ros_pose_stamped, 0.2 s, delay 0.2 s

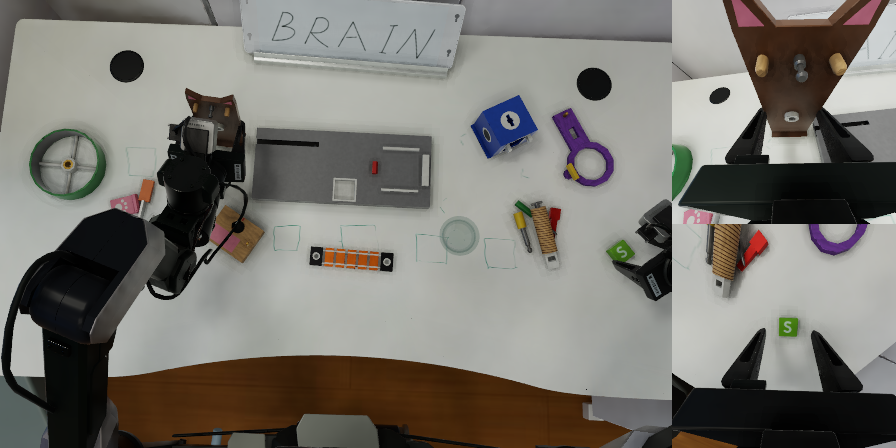R 319 -444 52, 34 25 -91, 61 -80 0, 64. L 485 202 95, 91 -6 -40, -9 -99 -6, 68. Camera 195 14 951, 17 1 -99, 3 -100 0
right_pose: {position: {x: 0.3192, y: -0.4438, z: 0.0522}, orientation: {x: -0.925, y: -0.312, z: -0.205, w: 0.068}}
right_gripper: {position: 0.0639}
left_pose: {position: {x: 0.4853, y: 0.2025, z: 0.0953}, orientation: {x: -0.836, y: 0.057, z: -0.546, w: 0.002}}
left_gripper: {position: 0.0678}

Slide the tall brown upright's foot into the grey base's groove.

right_pose: {position: {x: 0.3192, y: -0.4437, z: 0.0522}, orientation: {x: -0.925, y: -0.312, z: -0.206, w: 0.068}}
right_gripper: {position: 0.0642}
left_pose: {position: {x: 0.4827, y: 0.1958, z: 0.0841}, orientation: {x: -0.830, y: 0.014, z: -0.557, w: -0.009}}
left_gripper: {position: 0.0265}
